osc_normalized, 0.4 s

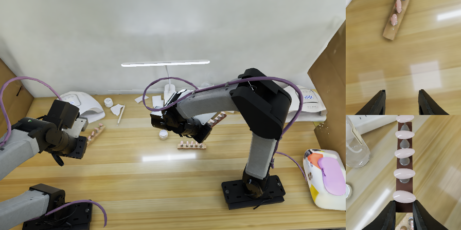R 219 -191 98, 35 -57 -74, -84 -55 3, 17. L 186 253 106, 33 -1 -94, -26 -96 -8, 32. Camera -222 -15 781, 60 -8 -79, -13 -99 0

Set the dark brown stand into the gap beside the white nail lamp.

[0.013, -0.301, -0.001, 0.003, 0.000, -0.156, 1.00, 0.000, 0.000, 0.000, 0.000, 0.000, 0.000, 0.27]
